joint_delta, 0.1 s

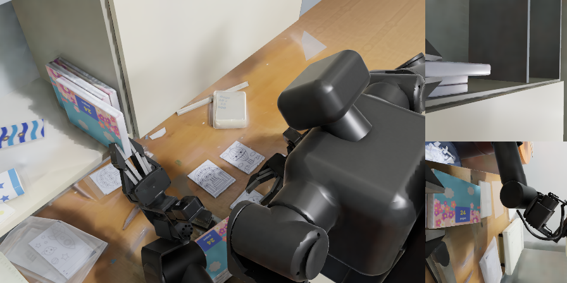R joints 20 -70 35 -142 -25 1 15, 182 -23 141, 19 94 -29, 98 -20 0, 45. L joints 15 19 -5 -126 0 -39 20, 353 233 425, 57 0 82, 0 -100 1, 18. Camera -114 528 986, 43 -54 -72, -78 -63 0

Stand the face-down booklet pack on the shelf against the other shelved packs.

R500500500500500500500501 L500501500500500500500512
